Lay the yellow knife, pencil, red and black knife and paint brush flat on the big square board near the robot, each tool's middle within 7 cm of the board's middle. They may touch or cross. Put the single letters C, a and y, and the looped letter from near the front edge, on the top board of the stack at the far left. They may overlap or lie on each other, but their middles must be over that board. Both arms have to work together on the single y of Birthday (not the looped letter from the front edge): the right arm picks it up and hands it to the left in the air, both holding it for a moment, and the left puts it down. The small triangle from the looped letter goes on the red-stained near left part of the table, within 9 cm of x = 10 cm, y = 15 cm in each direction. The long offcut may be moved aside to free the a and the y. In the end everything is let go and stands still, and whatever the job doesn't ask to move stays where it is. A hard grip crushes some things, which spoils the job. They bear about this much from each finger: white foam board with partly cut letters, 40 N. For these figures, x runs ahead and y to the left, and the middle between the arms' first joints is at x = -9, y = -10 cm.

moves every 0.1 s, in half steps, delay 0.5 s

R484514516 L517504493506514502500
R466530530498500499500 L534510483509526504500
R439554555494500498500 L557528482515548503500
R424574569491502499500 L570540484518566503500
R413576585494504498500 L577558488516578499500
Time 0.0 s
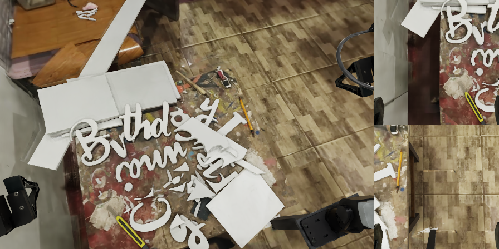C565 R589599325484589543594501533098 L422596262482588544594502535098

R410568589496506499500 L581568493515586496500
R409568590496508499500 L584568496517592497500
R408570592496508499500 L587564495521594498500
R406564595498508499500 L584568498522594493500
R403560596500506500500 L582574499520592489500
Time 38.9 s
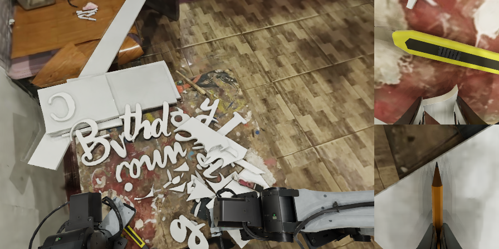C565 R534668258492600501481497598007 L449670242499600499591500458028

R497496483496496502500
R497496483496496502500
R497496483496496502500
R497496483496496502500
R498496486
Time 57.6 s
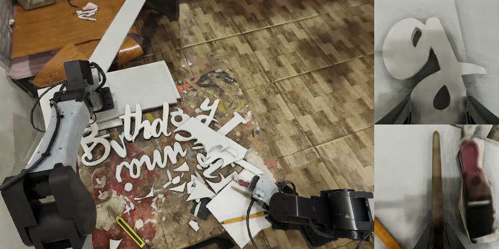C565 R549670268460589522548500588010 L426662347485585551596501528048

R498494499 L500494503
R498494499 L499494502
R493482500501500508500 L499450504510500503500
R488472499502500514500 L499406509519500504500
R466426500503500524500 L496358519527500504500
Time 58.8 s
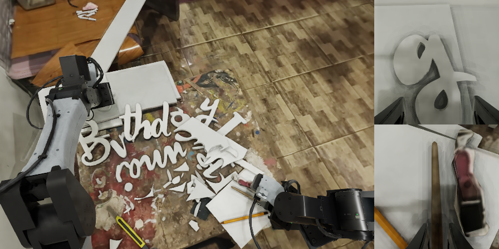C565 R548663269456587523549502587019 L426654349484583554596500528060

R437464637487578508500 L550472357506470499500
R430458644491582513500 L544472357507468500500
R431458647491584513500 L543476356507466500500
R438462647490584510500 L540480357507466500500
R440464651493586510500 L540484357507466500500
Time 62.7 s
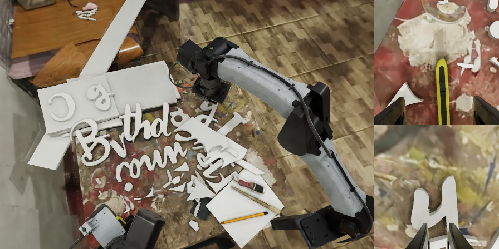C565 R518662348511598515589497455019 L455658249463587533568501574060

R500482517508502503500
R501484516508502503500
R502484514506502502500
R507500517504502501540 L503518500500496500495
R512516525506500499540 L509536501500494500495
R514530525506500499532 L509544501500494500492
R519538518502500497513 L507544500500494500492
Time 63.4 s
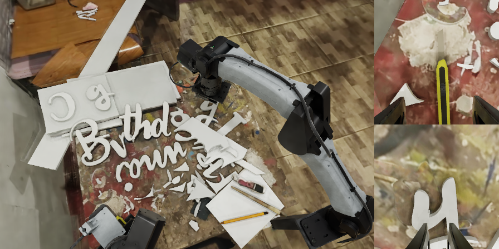C565 R518662348510598516589498455019 L455658249462587533567501574060

R516532512502498497506 L502538501500496500492
R510522510 L500536500497496500492
R510518507 L498534499497498500492
R507512507 L498532499499498502493
R506500509 L498520499
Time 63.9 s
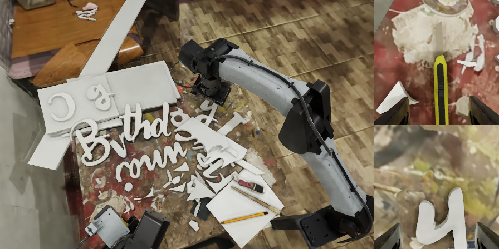C565 R518666351509598517588500453067 L456664249462586533566501575051

R508500506 L498510499
R509500504
R509500504
R509500504
R509500504
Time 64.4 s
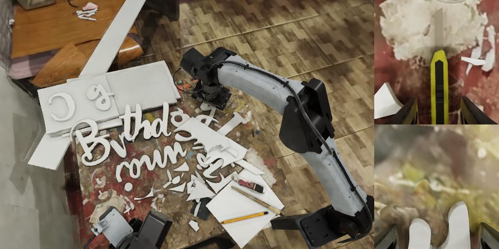C565 R519673351509598517589500453070 L456670249461586532565501576038

R509500504
R509500504
R509500504
R509500504
R509500504502498497495 L500500500500500500495
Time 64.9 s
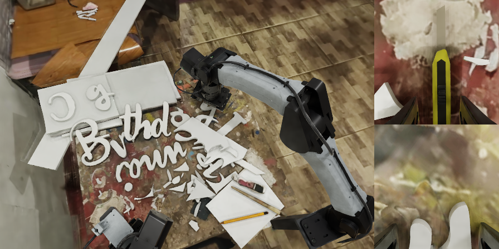C565 R519673351509598517589500453070 L456671249460586532565502576037

R509500504502498497495 L500500500500500500495
R509500504501498496492 L500500500500500500492
R509500504500498497492 L500500500500500500492
R508498506501498498492 L500500500500500500492
R507498505501498498492 L500500500500500500492
R509500504500498497492 L500500500500500500492
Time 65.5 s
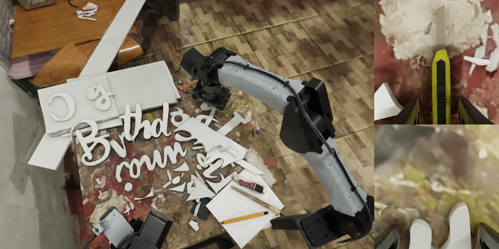C565 R519673352509598518589500453066 L456671249460586531565502576033

R509500504500498497492 L500500500500500500492
R508498503501498498492 L500500500500500500492
R507498505501498498492 L500500500500500500494
R509500504500498497495 L500500500500500500495
R508498503500498497495 L500500500500500500495
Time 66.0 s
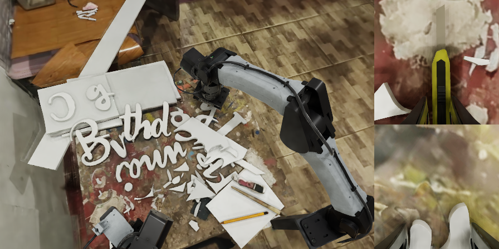C565 R519673352509598518589500454053 L456671249460586531565502576020

R508498503501498498506 L500500500500500500506
R507498505
R518484515503498500500 L504492505505502496500
R529470525504498501500 L506484512512502494500
R540468533 L516444533521502488500
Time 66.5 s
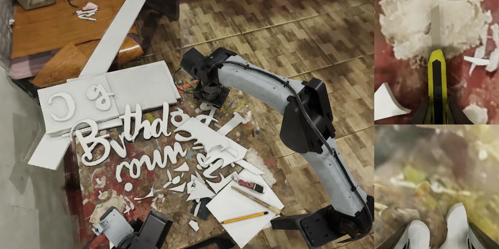C565 R519673352509598518589500454050 L456671249460586532565502576015

R550468540 L526410553528502485500
R550468540507500500500 L527374541520502489500
R545466537507498500500 L526348528513502492500
R533480523506496499500 L548376515501514498500
R522492513502496497500 L577412513494528501500
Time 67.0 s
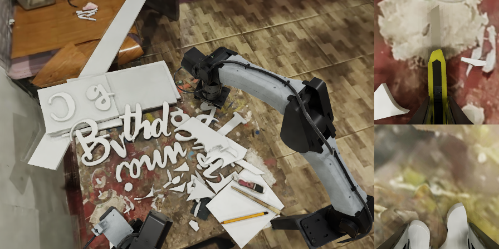C565 R521673353509598517589500454050 L457669251462586536565497576015

R511458512509496501500 L614452522494542501500
R505424518515498506500 L638470534500550500500
R494382530524498512500 L653476540503554495500
R482340543531498519500 L656478542503554495500
R485340538526498516500 L659476541503556495500
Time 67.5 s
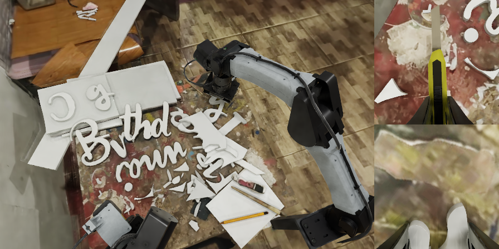C565 R527673358509598517588500453050 L464649252465586538571498570015

R495356528520498509500 L662478541502560497500
R500368497512496504500 L662478538501562498500
R498378474509492501500 L663478537500566500500
R473416437507478500500 L664480535498568499500
R449450403506464499500 L664480535498570499500
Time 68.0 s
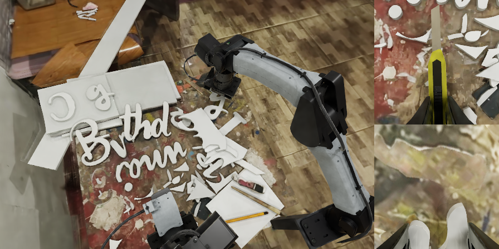C565 R526662360505598521589505454050 L493648259479586547592501540015

R434456382507456500500 L652494531499566502500
R433454387508456503500 L641506526499562502500
R455476422504468501500 L588546511495544504500
R473500449501478496500 L543576498494528505500
R486500475502486497500 L515572493494516505500
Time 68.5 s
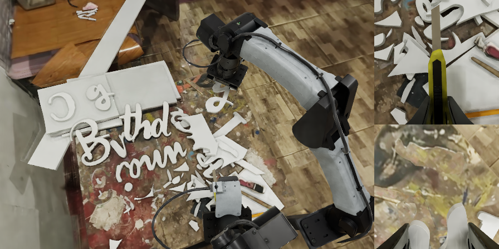C565 R526650354507598519590502457050 L521648266497585552600500506015

R491492489503492500500 L498568489493510507500
R493488495504494501500 L501550491495508504500
R495486497504494501500 L505540493494506501500
R495486497504494501500 L502528494494506501500
R495486497504494501500 L502518494494506501500
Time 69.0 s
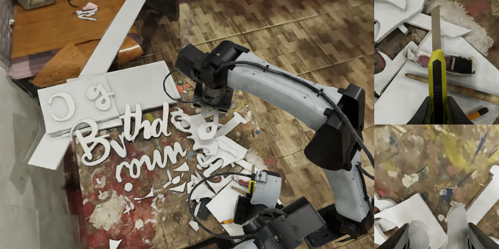C565 R516651335505598518597499477050 L540656270510585551598501479015

R495486497504494501500 L502510494496506502500
R495486497504494501500 L505506496497506500500
R495486497504496501500 L505506496
R496486499 L503506495
R499486502 L503508495
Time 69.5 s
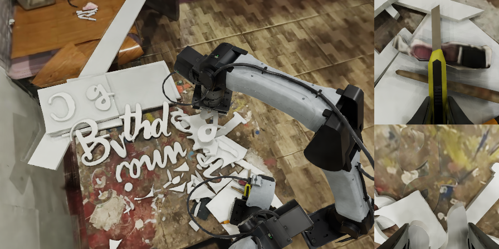C565 R516652334506598518598498478050 L540665269509586550597503477015

R500486503 L503506495
R500486503 L503506495
R500486503 L503506495
R500486503 L503506495
R500486503 L503506495
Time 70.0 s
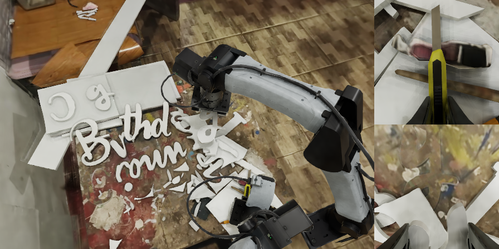C565 R515652334506598518598498480050 L540665269509586550597503476015

R500486503 L503506495
R499486502 L502506497
R499486502 L502504497
R499486502 L501504498
R499486502
R499488502
R499488502
R499492502
R500496500
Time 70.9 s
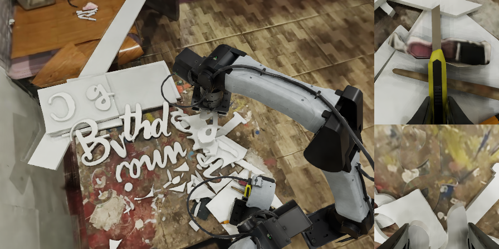C565 R516652334506598519598498480050 L540665269510587549597503474015

hold
hold
hold
hold
hold
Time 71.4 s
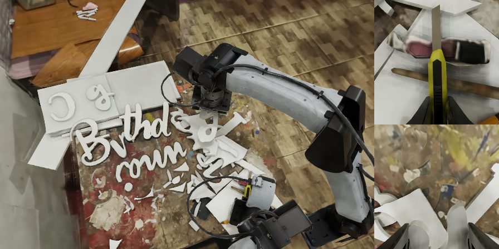C565 R515651334506598520598498480050 L540665269510587548597503474015

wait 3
L500500500500498500514
L502498501500498500508
hold
hold
L502496501
L502496501
L502496501
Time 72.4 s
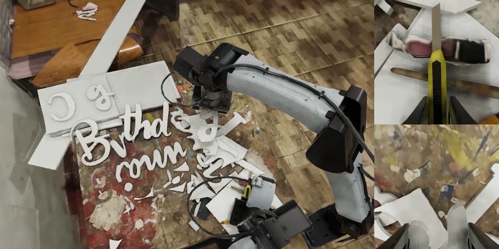C565 R515650334505598520598499480050 L540666269510587548597503474025

L505470503503500492500
L510444507508500486500
L527406514511500481500
L543368523514500473500
L523338533515500476500
L500320539514500480500
L445352557518498488500
L407388584525496493500
L386410598530496496500
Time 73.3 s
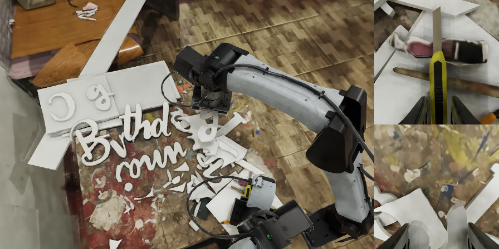C565 R515650334505598520598499480050 L541663269511587549597502474023

L384424599532500500500
L390424601532502500500
L391422599532504500500
L413476593522506503500
L432534586513508506500
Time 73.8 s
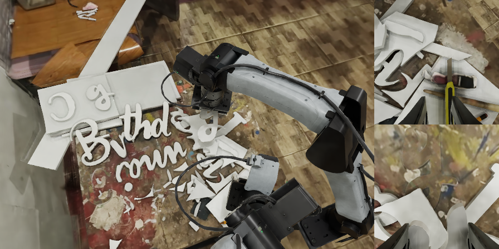C565 R515650334505598520598499480050 L534640279516581557597497477023

L465564553501510508500
L483578527493510510500
L498546506494508505500
L498514503
L495498504
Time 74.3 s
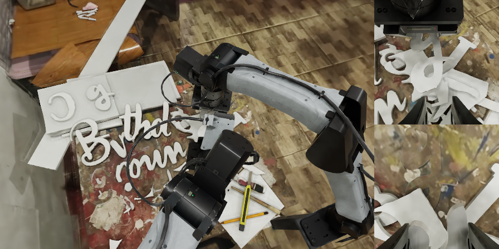C565 R515650334505598520598499480050 L513629303515567573598498482023

L493498503
L493498503
L493498503
L493498503
L493498503
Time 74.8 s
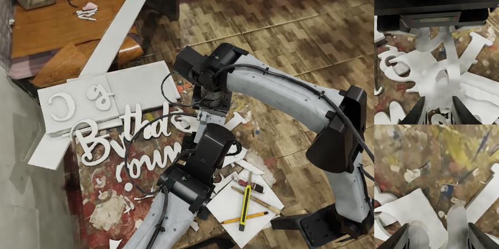C565 R515650334505598520598499480050 L511639308515569571598502478023

L493498503
L493498503
L494500501
hold
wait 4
L498496499
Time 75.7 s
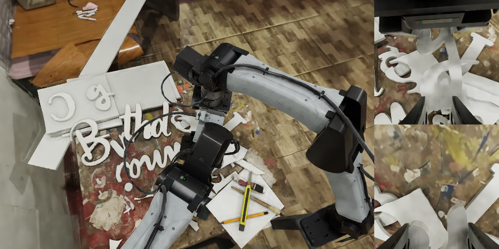C565 R515650334505598520598499480050 L510639308515569571597502478023

L500496500
L500496500
L500494500
L500494500
L500496500
L500494500
L500494500
L500494500
L505506511501498498540
L509518521502496497540
L510530524502496497533
L507542522498496499515
L503540517497496500507
L500540514
L499540512
L500538510
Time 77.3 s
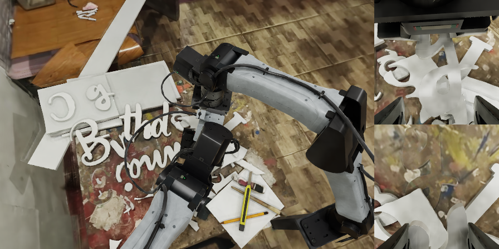C565 R515650334505598520598499480050 L511641310516567573597501478069

L499532504
L499524502
L498516499
L499512502
L497514500
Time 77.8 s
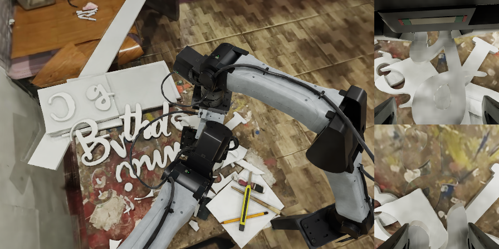C565 R515650334505598520598499480050 L512646313516566573598501478076

L497512500
L500512500
L500512500
L500512500
L500512500
L500512500
L500512500
L500508500
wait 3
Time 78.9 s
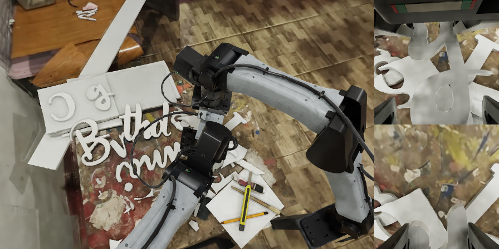C565 R515650334505598520598499480050 L512648314515567573598501479076

L500500500501498498495
L500500500501498498495
L498500499500498500492
L498502499499500502492
L498502499499500502492
L498500499499500502492
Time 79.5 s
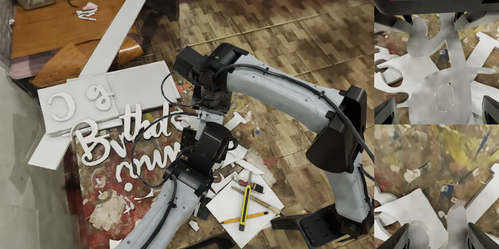C565 R515650334505598520598499480050 L512649314515567572598501479075

L498500499499500502492
L498502499499500502492
L498500499499500502492
L498500499499500502492
L498500499500500503492
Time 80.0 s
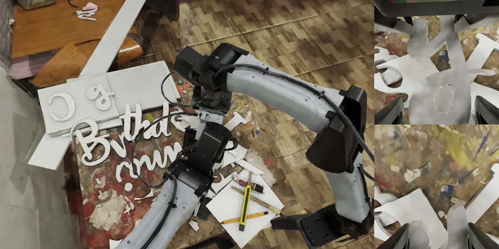C565 R515650334505598520598499480050 L512649314515567573598500480062

L498500499500500503495
L498500499500500503495
L497500500500498503506
hold
hold
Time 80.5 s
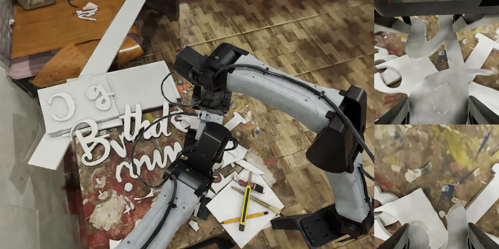C565 R515650334505598520598499480050 L512649314515567572598500479051

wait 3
R500500500500500500521
R500500500500500500521
R500500500500500500512
L504498498
L507498497
L507498497
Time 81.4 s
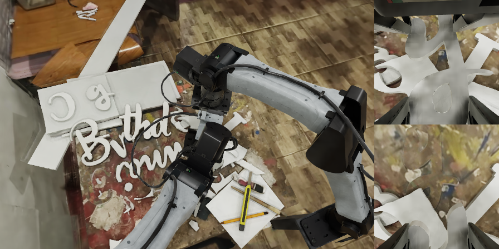C565 R515650334505598520598499480058 L512649314515567573598500480051

R498470499505500506500 L507498497
R497440500508500513500 L507498497
R493402510515500520500 L506498499
R486378520519500525500 L506498499
R513382509511500515500 L504498498
R543396494504498505500 L504498498
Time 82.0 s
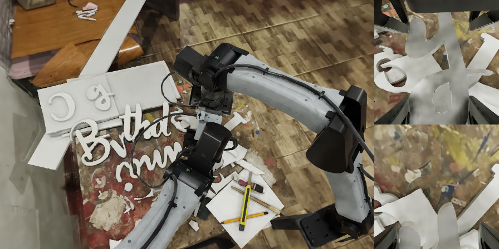C565 R515650334505598520598499480070 L511649314513567573598502481051

R589426465498498496500 L478470507505500493500
R615448451495500494500 L454442514509496491500
R622470434493492493500 L409440524509492491500
R610486431492482494500 L376438533509488494500
R581506434486458495500 L362436542510486497500
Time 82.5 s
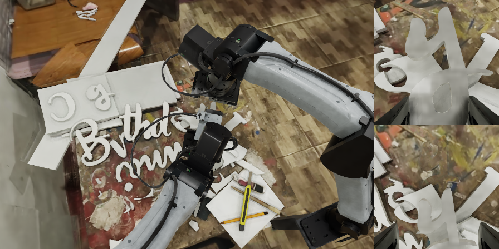C565 R517633333498597526598507481070 L511649314513567573598502481051

R560518439482438495500 L363434548510488497500
R544530438477424494500 L363462548503490500500
R537536433475416494500 L364480554500490500500
R531532436475420497500 L365474556503490500500
R525528440478424499500 L365476556503490500500
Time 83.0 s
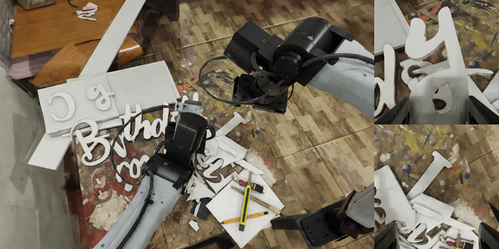C565 R542622318501597523599502488070 L492644320506566575600500492051

R515534454480440498500 L363470552503490500500
R509540467479454495500 L362458557506490499500
R500534483481472496500 L360456556506492499500
R496524492487484498500 L359458554507492500500
R493518495488492499500 L359460554506490502500
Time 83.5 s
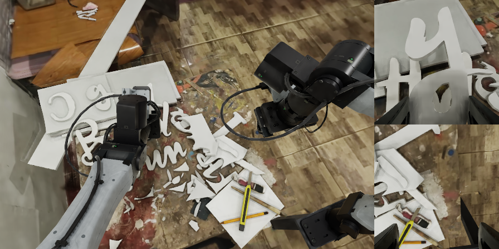C565 R552626306499599511596497529070 L464645327496569572600501505051

R495518497488496499500 L359460554506490502500
R495518497488498499500 L360470553506490502500
R495518497491498499500 L359480550506488502500
R497518498491500499500 L405528531503494500500
R497518498491500499500 L451572514500500497500
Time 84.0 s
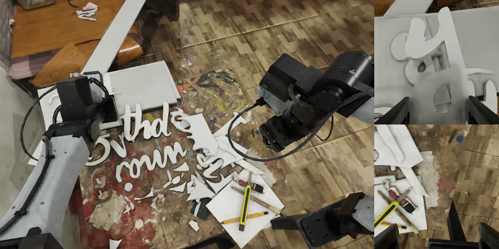C565 R554630302500600505587497550070 L433642335486571569598501519051

R496516499491500499500 L488572506
R496516499491500499500 L503564500498506496500
R496516499491500499500 L501552498
R496516499491500499500 L498542499
R496516499491500499500 L500532497
